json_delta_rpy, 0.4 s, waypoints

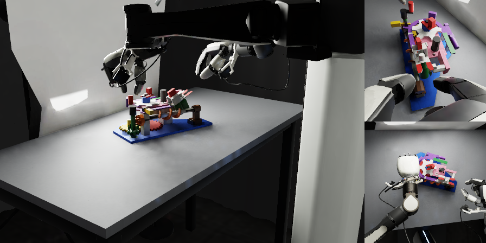R 420 -108 188, 35 67 -65, 90 -44 3, 24, tips -12 -97 79, -12 -47 84, -23 -74 14, -41 -74 7, -58 -73 -5. L 499 157 159, 7 -33 -94, 98 21 0, 30, tips 11 -100 79, 13 -44 78, 18 -72 14, 35 -73 4, 53 -71 -3. Camera -527 1046 492, 64 -71 -31, -74 -67 0

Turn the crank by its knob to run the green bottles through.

{"right": {"position": {"x": -11.1, "y": -64.2, "z": 0.5}, "rotation": {"roll": -1.8, "pitch": -0.4, "yaw": -1.0}, "grip": 0.31, "thumb": {"thumb_x": -0.1, "thumb_y": 0.7, "thumb_z": -0.1}, "index": {"index_x": -0.1, "index_y": -0.6, "index_z": -0.2}}, "left": {"position": {"x": 0.1, "y": 0.0, "z": -4.1}, "rotation": {"roll": 0.0, "pitch": 0.0, "yaw": -0.2}, "grip": 0.39, "thumb": {"thumb_x": 0.0, "thumb_y": 0.7, "thumb_z": -0.1}, "index": {"index_x": 0.0, "index_y": -0.1, "index_z": 0.0}, "middle": {"middle_x": 0.0, "middle_y": 0.0, "middle_z": 0.1}, "ring": {"ring_x": 0.0, "ring_y": 0.0, "ring_z": -0.1}}}
